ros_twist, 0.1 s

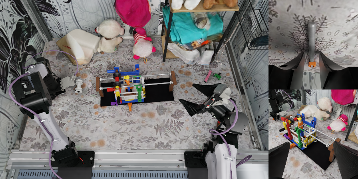R 216 -206 260, 66 73 18, 74 -67 0, 89. L 337 475 14, 1 0 -100, -94 -33 -1, 28. Camera -157 -10 963, 49 3 -87, 1 -100 -3

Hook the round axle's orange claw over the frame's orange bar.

right_twist: {linear: {x: 0.000, y: 0.000, z: 0.000}, angular: {x: 0.01, y: 0.00, z: -0.03}}
right_gripper: {position: 0.090}
left_twist: {linear: {x: -0.006, y: -0.014, z: -0.011}, angular: {x: -0.03, y: 0.05, z: 0.01}}
left_gripper: {position: 0.024}
